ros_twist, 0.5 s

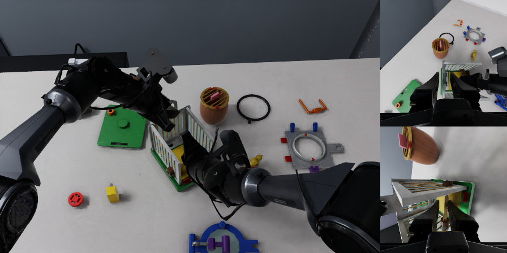R 386 -13 46, 69 23 -69, -59 -37 -71, 20. L 457 32 148, 31 -56 -77, -87 -49 1, 24. Camera -8 16 719, 59 -4 -81, -6 -100 0

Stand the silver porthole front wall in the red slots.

right_twist: {linear: {x: -0.009, y: 0.001, z: 0.009}, angular: {x: 0.00, y: 0.00, z: 0.00}}
right_gripper: {position: 0.021}
left_twist: {linear: {x: -0.004, y: 0.009, z: 0.006}, angular: {x: 0.00, y: 0.01, z: -0.01}}
left_gripper: {position: 0.025}
